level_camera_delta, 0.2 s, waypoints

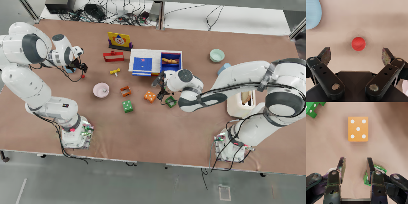R 66 1012 503, -28 94 19, 56 0 83, 34. L -541 1123 738, -1 100 -2, 100 1 -6, 85. Camera 1190, 2 92 40, 100 -2 0

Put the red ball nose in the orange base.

R500500500500500500499 L504503498501501499501
